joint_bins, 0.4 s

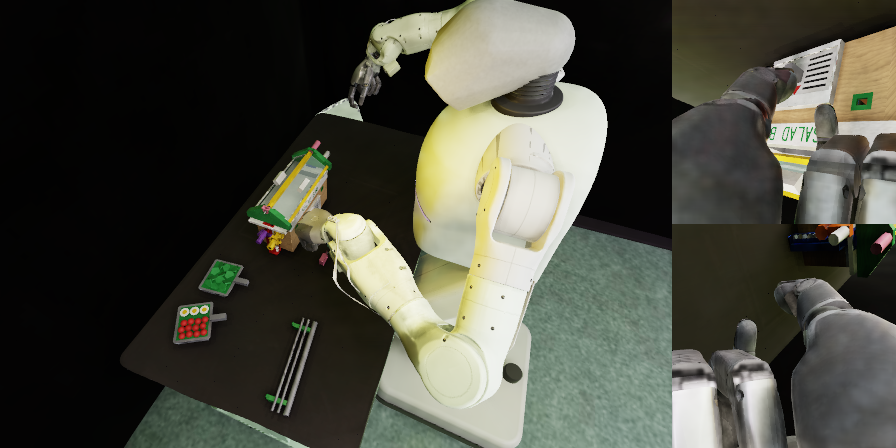R joints 118 -69 -44 73 -24 38 -22, 453 -393 199, -15 77 -62, -51 48 71, 26, tips -32 -79 199, -28 -110 198, -15 -76 100, 4 -80 92, 22 -87 79. L joints 10 -54 62 122 -122 19 -21, 397 131 124, 14 -39 -91, 99 -1 16, 26, tips -33 87 194, -32 119 193, -12 79 98, 5 80 91, 24 86 80. Camera 148 690 863, 22 -61 -76, -94 -34 0

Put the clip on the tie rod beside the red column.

128 128 128 128 128 128 128 77 128 128 128 128 128 128 128 128 128 128 128 128 128 128 128 137 133 104 113 108 154 111 75 128 128 128 128 128 128 128 128 128 128 128 128 128 128 128
